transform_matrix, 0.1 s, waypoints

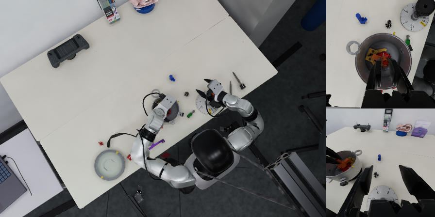R 285 -181 152, 87 29 -40, 30 -95 -3, 56. L 294 11 105, 14 -46 -88, -95 -30 1, 14. Camera 76 163 1440, 17 -10 -98, -56 -83 -1
right matrix: 0.390 0.302 0.870 0.285 0.097 -0.953 0.287 -0.181 0.915 -0.027 -0.401 0.152; gripper: 0.056
left matrix: 0.268 -0.953 0.139 0.294 -0.835 -0.302 -0.459 0.011 0.480 0.007 -0.877 0.105; gripper: 0.014

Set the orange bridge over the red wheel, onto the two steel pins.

right matrix: 0.413 0.237 0.880 0.281 0.092 -0.972 0.218 -0.191 0.906 -0.009 -0.423 0.141; gripper: 0.055
left matrix: 0.272 -0.951 0.145 0.295 -0.829 -0.308 -0.466 0.010 0.488 0.007 -0.873 0.107; gripper: 0.000
